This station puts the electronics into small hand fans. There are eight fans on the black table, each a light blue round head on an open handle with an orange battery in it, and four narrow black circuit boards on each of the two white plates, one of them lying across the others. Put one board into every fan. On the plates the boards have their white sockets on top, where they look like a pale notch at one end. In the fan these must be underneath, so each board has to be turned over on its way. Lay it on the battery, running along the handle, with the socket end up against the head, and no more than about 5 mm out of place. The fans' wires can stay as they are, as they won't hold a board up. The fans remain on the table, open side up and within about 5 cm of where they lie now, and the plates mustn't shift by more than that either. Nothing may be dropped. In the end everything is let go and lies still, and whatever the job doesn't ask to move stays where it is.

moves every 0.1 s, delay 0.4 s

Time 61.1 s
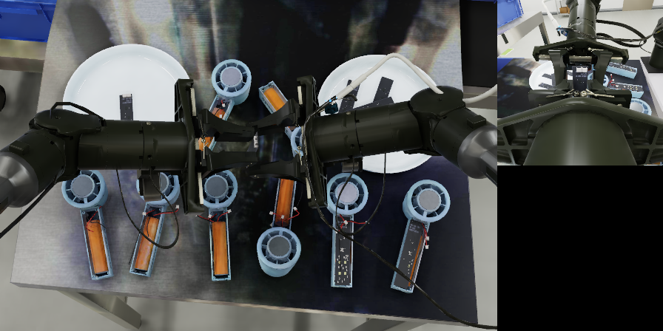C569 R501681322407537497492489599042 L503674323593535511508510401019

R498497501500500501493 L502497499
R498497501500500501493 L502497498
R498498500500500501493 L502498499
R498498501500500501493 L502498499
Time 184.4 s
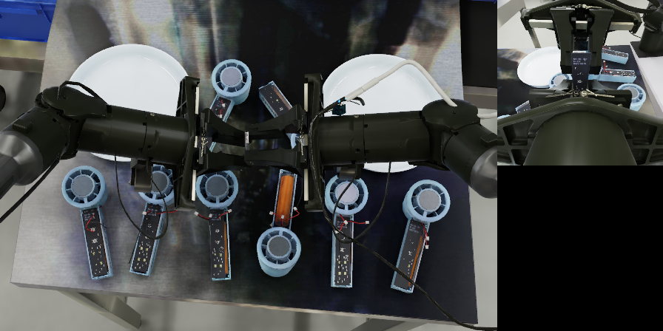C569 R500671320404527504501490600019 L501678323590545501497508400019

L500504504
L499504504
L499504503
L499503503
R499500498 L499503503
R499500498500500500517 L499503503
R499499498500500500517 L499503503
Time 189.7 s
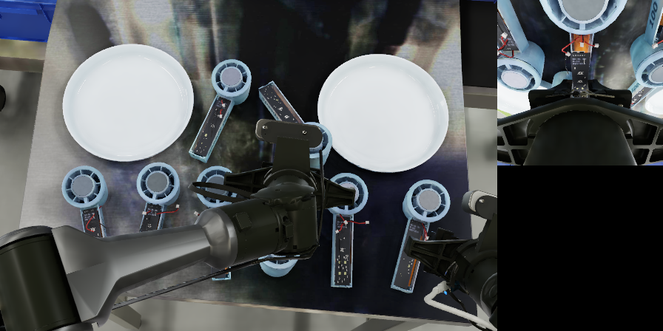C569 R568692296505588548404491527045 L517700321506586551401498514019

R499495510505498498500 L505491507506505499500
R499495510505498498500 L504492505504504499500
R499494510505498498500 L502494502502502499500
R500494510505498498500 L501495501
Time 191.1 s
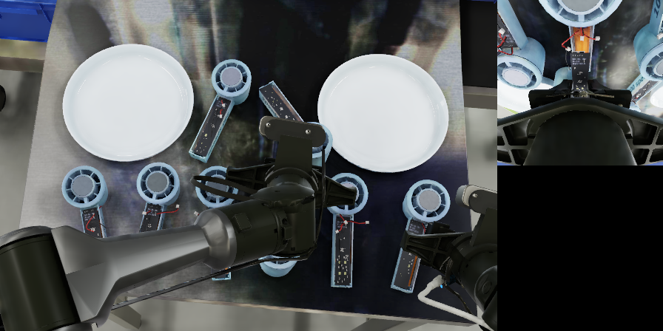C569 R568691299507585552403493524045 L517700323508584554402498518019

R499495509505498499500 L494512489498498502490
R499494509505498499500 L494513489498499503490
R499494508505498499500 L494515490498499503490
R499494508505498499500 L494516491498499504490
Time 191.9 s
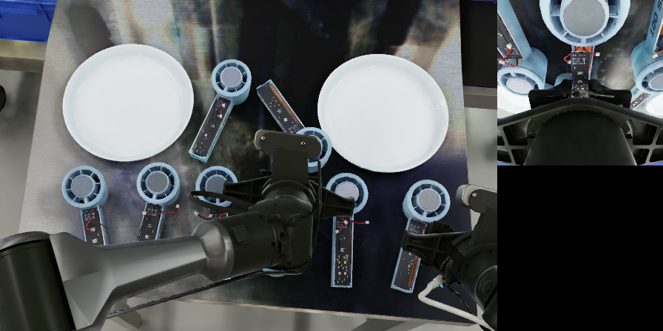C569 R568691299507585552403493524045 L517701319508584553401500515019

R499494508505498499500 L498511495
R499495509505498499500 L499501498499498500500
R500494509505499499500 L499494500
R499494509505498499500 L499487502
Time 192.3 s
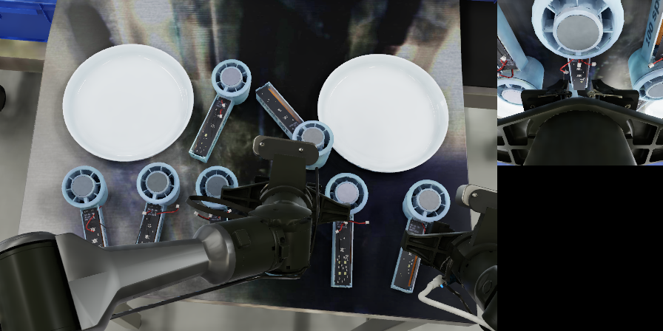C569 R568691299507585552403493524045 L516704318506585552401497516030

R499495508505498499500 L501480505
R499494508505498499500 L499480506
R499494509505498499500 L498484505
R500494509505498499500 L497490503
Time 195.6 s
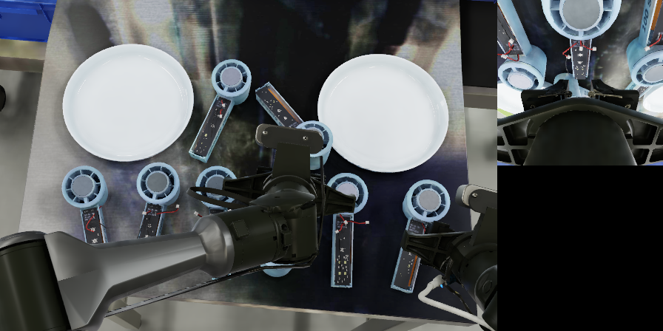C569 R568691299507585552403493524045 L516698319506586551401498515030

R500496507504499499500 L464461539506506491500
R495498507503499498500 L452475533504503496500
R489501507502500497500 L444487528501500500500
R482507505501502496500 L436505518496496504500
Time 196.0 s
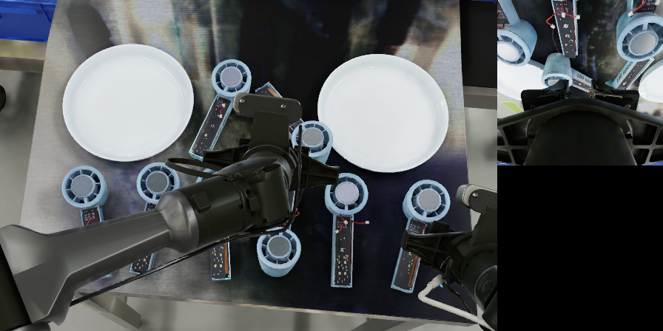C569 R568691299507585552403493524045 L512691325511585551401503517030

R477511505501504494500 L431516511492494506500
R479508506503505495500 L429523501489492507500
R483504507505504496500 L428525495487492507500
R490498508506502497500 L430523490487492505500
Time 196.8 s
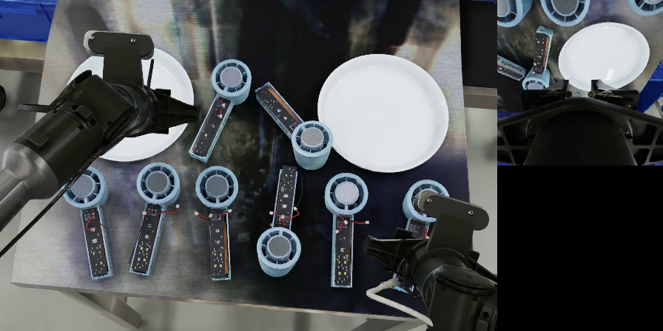C569 R560698297514588546405499530045 L468684339502589546400498508030

R500492510505498498500 L447505488500497497500
R500492510505498498500 L464505491501498497500
R500493510505498498500 L478506495501499497500
R500493509505498498500 L492507500501499497500
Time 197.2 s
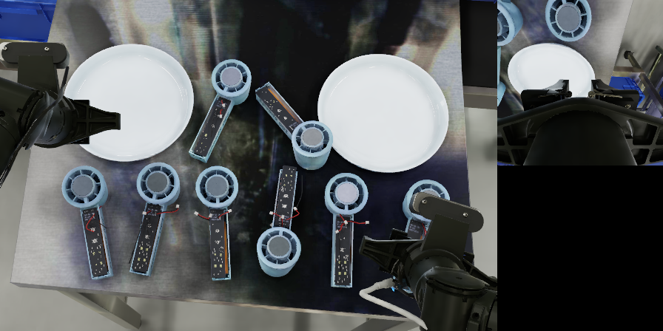C569 R559698297515588546405500531045 L439686334494593536400494499030

R500493509505498498500 L500508504501499497500
R500492509505498498500 L504508505500499497500
R500492510505498498500 L505508506500499497500
R501493510505498498500 L505508507501499497500
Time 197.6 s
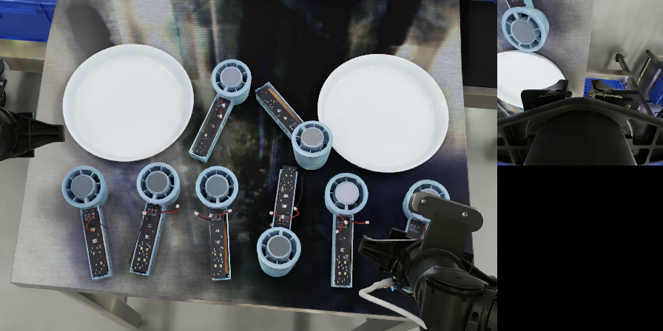C569 R558698297515588546405500531045 L425685329494593536400494497030

R501493509505498498500 L505508507500499497500
R501493509505498498500 L505508507500499497500
R501493509505498498500 L505508507501499497500
R501493509505498498500 L504508507501499497500
R500493509505498498500 L504508507500499497500
R501493509505498498500 L505508507500499497500
R501494508505498498500 L505508507501499497500
R501494507504499499500 L505508507501499497500
R501494507504499499500 L505508507501499497500
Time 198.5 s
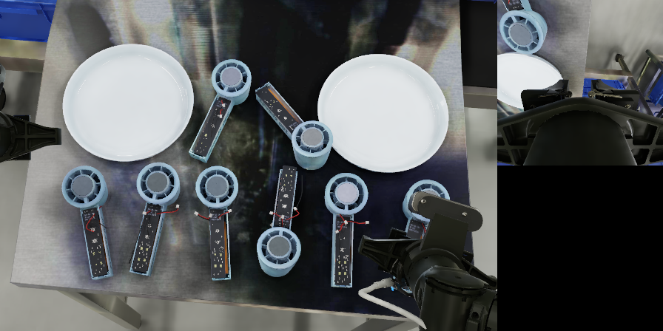C569 R558698297515588546405500531045 L425685329494593536400494497030

R501495506504499499500 L505508507501499497500
R501495506504499499500 L505507507501499497500
R501495506504499499500 L504507506500499497500
R501495506503499499500 L502506505
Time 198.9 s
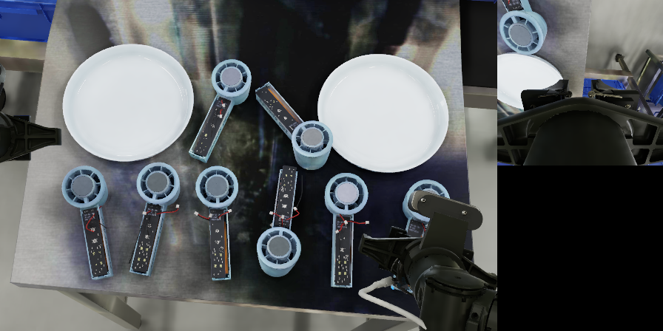C569 R558698298515587547405500531045 L425686329494593536400494498030

R501495506503499499500 L502506504
R501495506504499499500 L502505504
R501495506504499499500 L502504504
R501495506503499499500 L501504504
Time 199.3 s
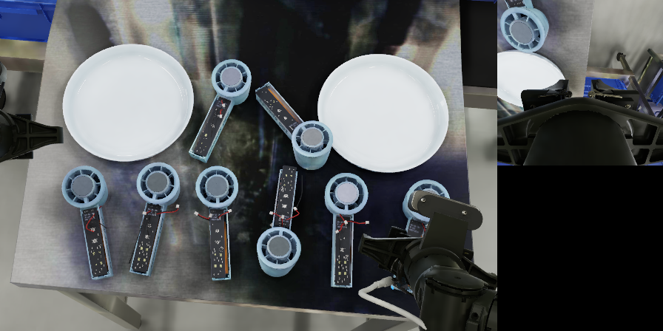C569 R558698298515587547405500531045 L425686329495593537400496497030

R501495506503499499500 L501504504
R501495506503499499500 L501504504
R501495506503499499500 L502504504
R501499506503499499500 L501504504
R501503506503498499500 L501504504
R502509506503498499500 L502504504
R503514507503499498500 L502504504
R503515506503499498500 L502504504
R503514506503499498500 L501504504
R503510505503499499500 L501504504
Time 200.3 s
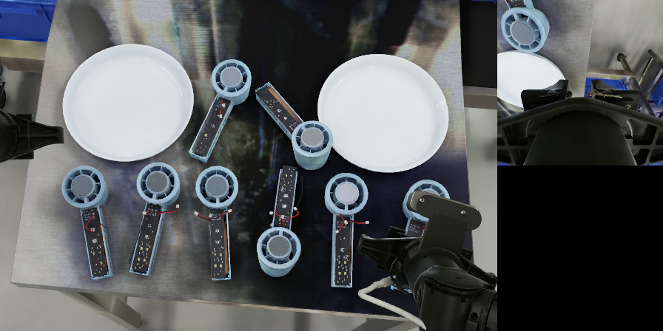C569 R558699298514587547404499530045 L426686329495593537400496497030

R503507505503499499500 L501503503
R503503505503499499460 L501502503
R503501505503500498460 L501502503
R503499505503500498470 L501502503
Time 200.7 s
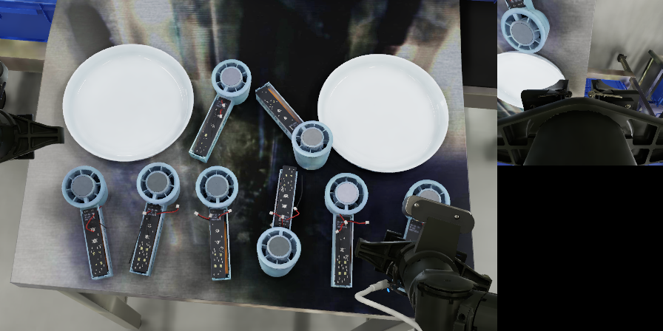C569 R558703298514587547404500529045 L426687329495593536400496497030

R500499505503499499482 L501502503
R499500505503498500482 L501502503
R499500505503498500482 L501502503
R499500505502498500490 L501502503
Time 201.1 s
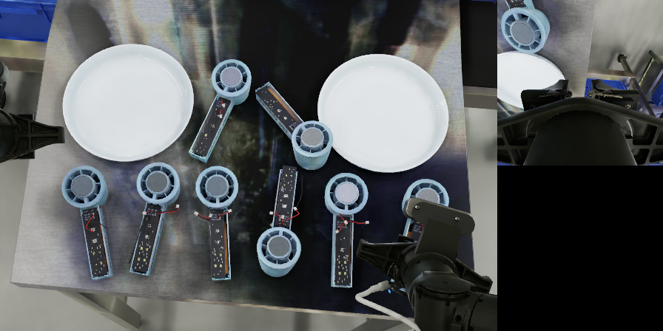C569 R559705298516586548405501530019 L426687330496593536400496497030

R499500505502498499490 L501501502
R499500505503498499490
R499500505503498500490
R499500505502498500490
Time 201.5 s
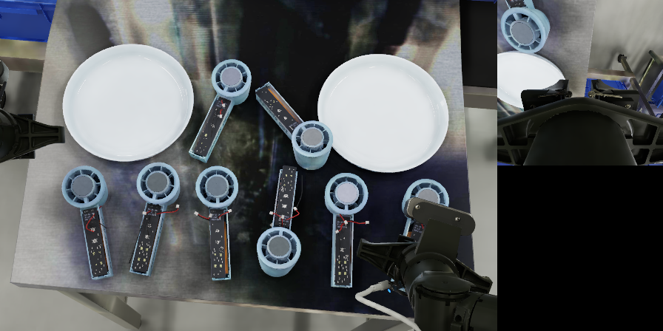C569 R559705298516586548405501531019 L426687330496593536400497497030

R499500505502498499490
R499500505502498499490
R499500505503498499490
R501499504502498499522
R503499504502499498522
R503499504502499498517
R504499504502499498500
R504498504502499498500
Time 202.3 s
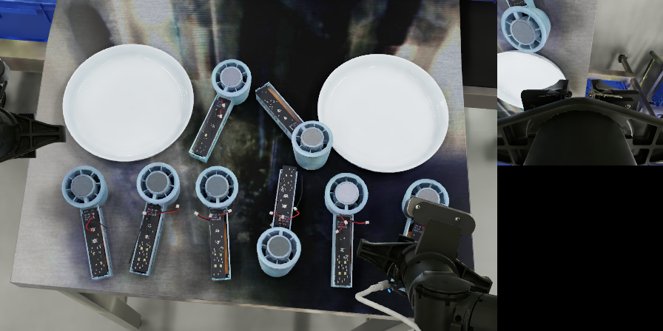C569 R559705298516586548405501531021 L426687330496593536400497497030

R504497504502499497500
R503491504503499498500
R502486504503499499500
R500477506
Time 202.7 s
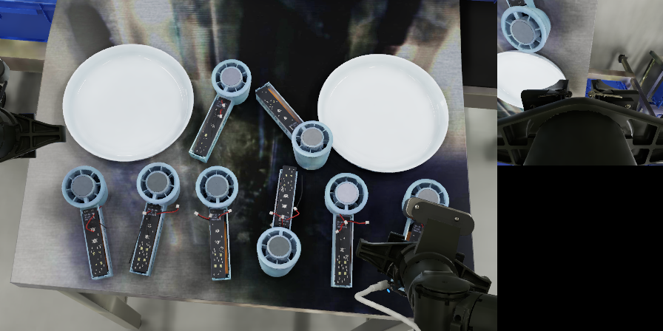C569 R559705298516587548405500531039 L426687330496593536400497497030

R498471507502499500500
R486466512502498500500
R476466517501497500500
R458467527501496502495
R445469535500494502495
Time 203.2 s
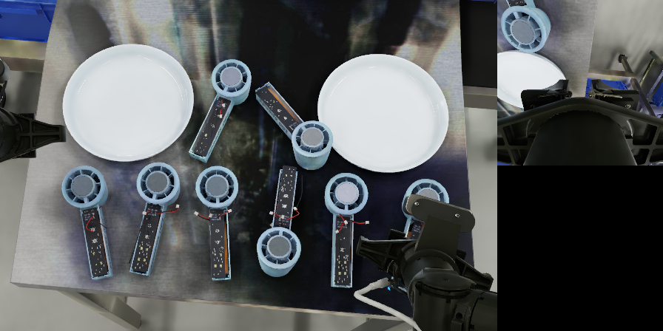C569 R559702299516586548405501530039 L426687330496593536400497497030

R438476542500493502493
R435482547500493501493
R436493550500492501493
R438500552500492500493
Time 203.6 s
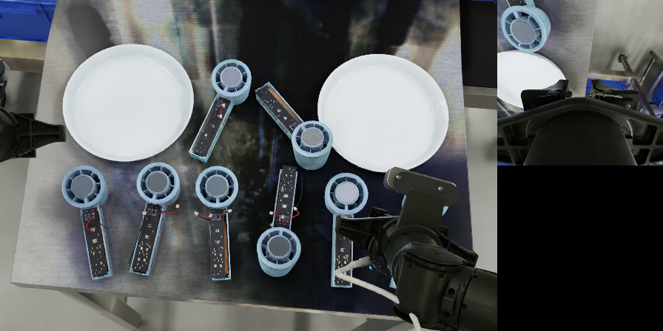C569 R548692304512587548404499527036 L426687330496593536400497497030

R447508548500492500493
R455511544500493500493
R469505533501495501493
R479498524502496502493
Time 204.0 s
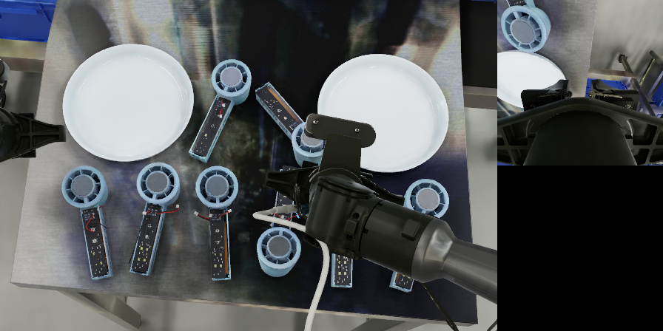C569 R527691319512589544402503520026 L426687330496593536400497497030

R489488514503497504493
R493481509504498505494
R496478507505499505495
R496477506505500506500
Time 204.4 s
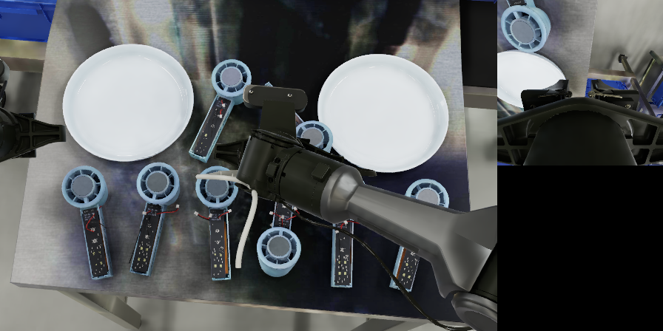C569 R514700331514590541401509514018 L426687330496593536400497497030

R497478506505500505500
R497478506505500505500
R497477506505500505500
R498477505505500505500
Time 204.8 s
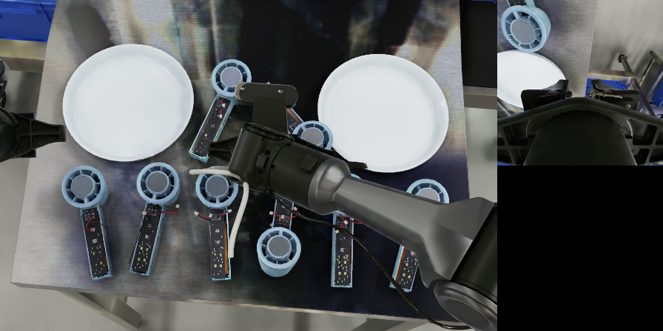C569 R512703333514591539401510512007 L426687330496593536400497497030

R498477505505500505500
R498477505505500505500
R498477505505500505500
R498477505505500505500
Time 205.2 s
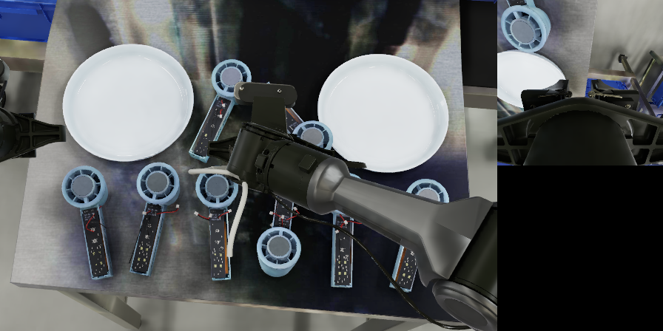C569 R512703333514591539401510512006 L426687330496593536400497497030

R498477505505500505500
R499479505505500505500
R499484504504500504500
R499491503502500502500
R500495503
R500495503
R500496503
R500496502
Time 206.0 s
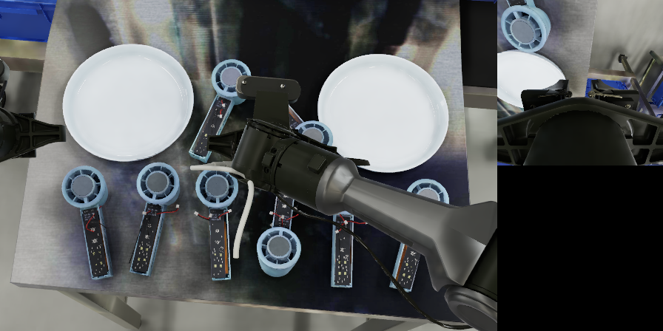C569 R511699333511590542401506512006 L426687330496593536400497497030

R500496502
R500496502
R500496502
R500496502
R500496502
R502501502501500500495
R503506501500501499495
R504512501
R506518500499501497500
R507523500499501497500
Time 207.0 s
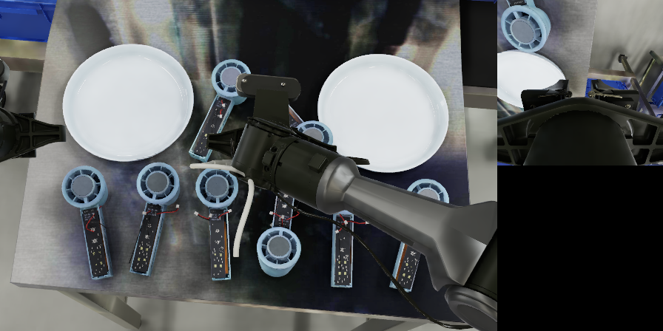C569 R511698334511590542401506513003 L426687330496593536400497497030

R506525500499501496500
R505523499499501497500
R505521499
R504514496
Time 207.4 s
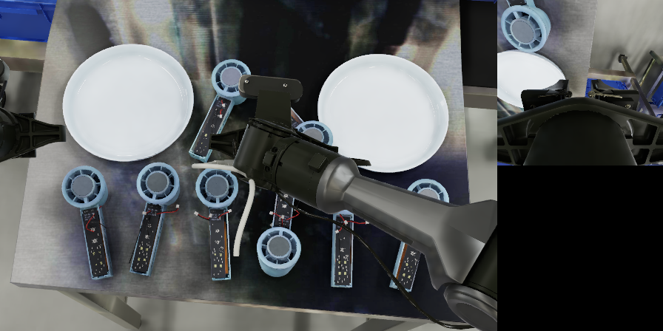C569 R512700334512590541401507514000 L426687330496593536400497497030

R503509494500499500500
R503506493
R503505492
R502502492
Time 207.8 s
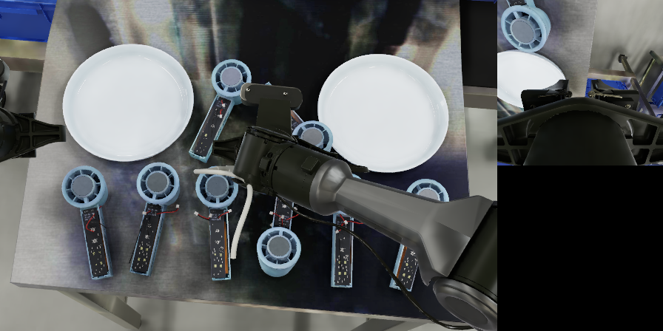C569 R513705334514590541401508515000 L426687330496593536400497497030

R501502490500500499500
R501502491
R502502491
R503503493
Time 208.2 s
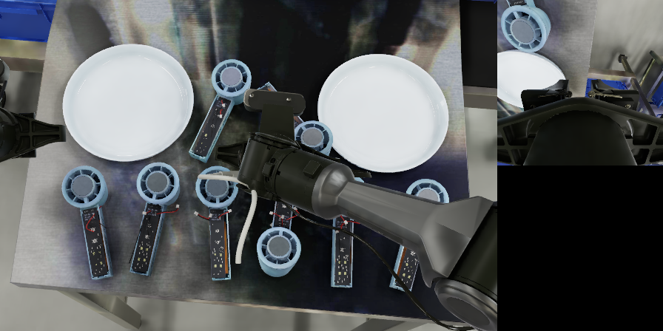C569 R514707332514591540401508515000 L426687330496593536400497497030

R503503494
R503504494
R503504494
R503503495
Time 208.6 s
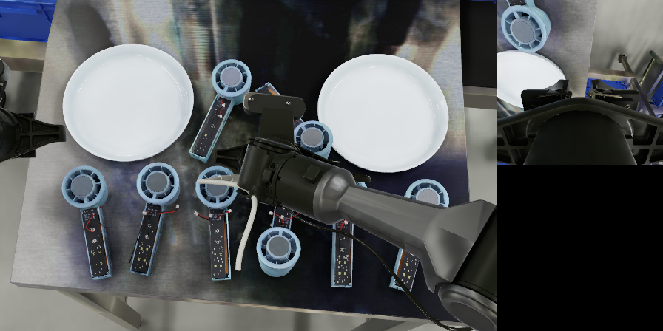C569 R514707331513590541401508515000 L426687330496593536400497497030

R503503495
R503504495
R503504495
R503503495
R503503495
R503504495
R503503495
R503504495
R503504495
R503503495
R503503495
R503504495
R503504495
R503503495
R503503495
R503503495
R503504495
R503504495
R502503495
R502503496
R502503496
R502504497
R501504499498500498500
R501506502498500498500
R500506504497499498500
R500510503498499498500
R501514501
R500510497
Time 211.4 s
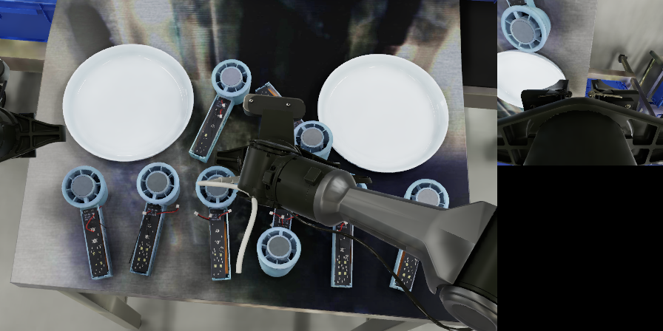C569 R514707331513590541401508514000 L426687330496593536400497497029

R499507494500500500500
R501506491499501499500
R502506490
R502506489
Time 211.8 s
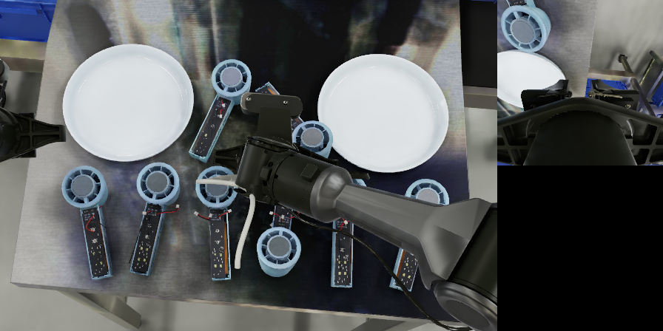C569 R514707332514590540401509513000 L426687330496593536400497497029

R502506488
R502506489
R503507490498500498500
R503507491498500498500
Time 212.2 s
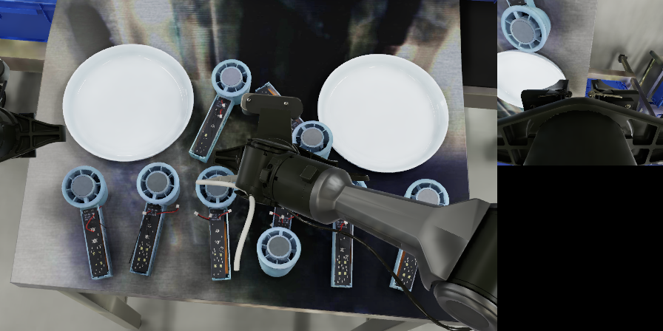C569 R513707332513590541401508514000 L426687330496593536400497497029

R503507491498500498500
R503507492498500498500
R503507492498500498500
R503507492498500498500
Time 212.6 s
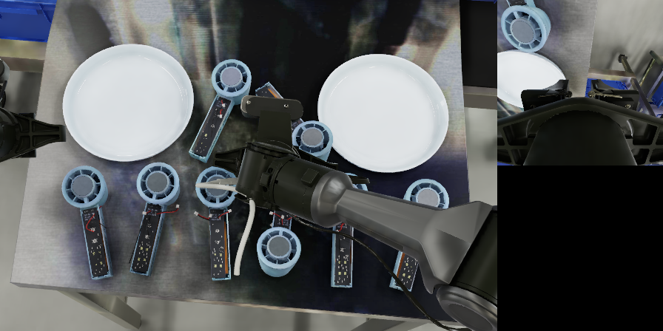C569 R513707331513590542401508514000 L426687330496593536400497497029

R503507492498500498500
R503507492498500498500
R503507493498501498500
R502507494498501498500
R502507495498501498500
R502507495497501498500
R501499495498500499500
R500492496499500499500
R500482498
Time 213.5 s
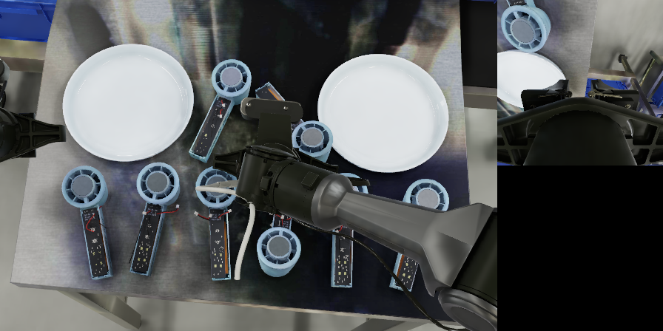C569 R513707330513590542401508514000 L426687330496593536400497497029

R500472501499499500500
R494463512499494503500
R488457521499489505500
R482463535497479506500
R481469545496472507500
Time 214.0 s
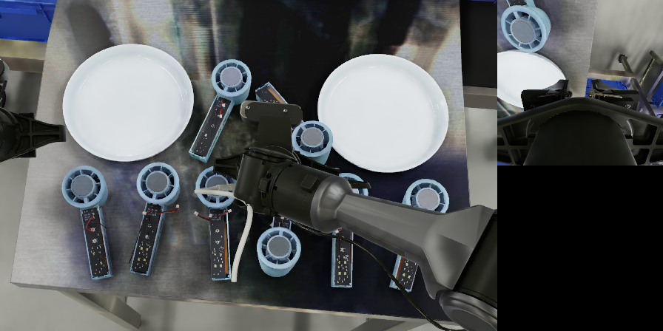C569 R514706328515590540402511514000 L426687330496593536400497497029

R486483550495465505540
R491497550495461504540
R496507546497462504534
R499510542498465505514
